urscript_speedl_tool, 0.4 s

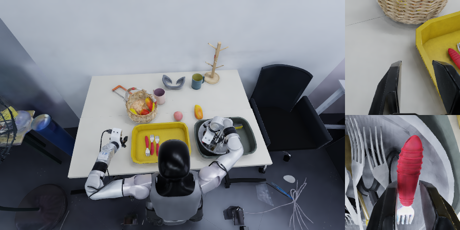R 202 995 510, -20 98 4, -86 -19 47, 20. L -276 949 487, 20 57 80, 97 -1 -24, 32. Camera 1071, 0 83 55, 100 0 0

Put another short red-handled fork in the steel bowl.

speedl(in_tool([0.000, -0.001, -0.002, -0.01, -0.01, 0.00]), a=5) # right
rq_move(150) # right
speedl(in_tool([0.000, 0.000, 0.000, 0.00, 0.00, 0.00]), a=5) # left
rq_move(152) # left
